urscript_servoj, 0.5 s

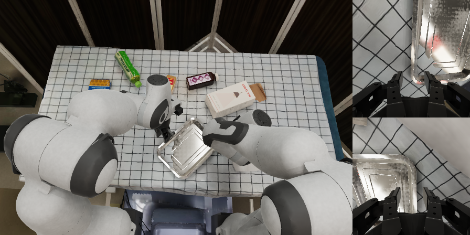R joints 39 -6 -26 -167 41 160 -27, 323 -159 82, -1 29 -96, -70 -69 -20, 39. L joints -2 9 -21 -144 -5 138 -22, 359 74 81, -27 -1 -96, -64 -74 19, 38. Camera 5 -9 1133, 39 2 -92, 5 -100 -1
servoj([0.6757, -0.1128, -0.4569, -2.9160, 0.7211, 2.7877, -0.4732]) # right
rq_move(139) # right
servoj([-0.0266, 0.1588, -0.3749, -2.5162, -0.0865, 2.4087, -0.3846]) # left
rq_move(141) # left

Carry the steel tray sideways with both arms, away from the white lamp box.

servoj([0.6942, -0.0980, -0.4679, -2.9121, 0.7485, 2.7953, -0.4970]) # right
servoj([-0.0280, 0.1702, -0.3749, -2.5138, -0.0829, 2.4167, -0.3913]) # left
